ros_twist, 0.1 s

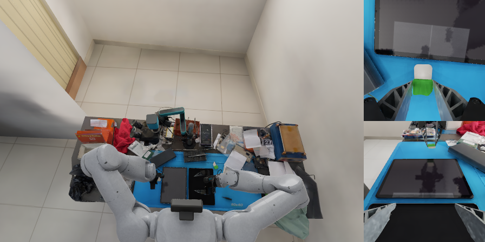R 227 -65 69, 0 82 -57, 100 0 0, 82. L 246 194 49, 4 -9 -100, -100 -9 -3, 28. Camera 25 17 1273, 47 1 -88, 3 -100 0

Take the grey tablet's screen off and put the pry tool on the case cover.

right_twist: {linear: {x: 0.000, y: 0.000, z: 0.000}, angular: {x: 0.00, y: 0.00, z: 0.00}}
right_gripper: {position: 0.082}
left_twist: {linear: {x: 0.182, y: -0.075, z: -0.010}, angular: {x: -0.12, y: -0.22, z: 0.73}}
left_gripper: {position: 0.001}
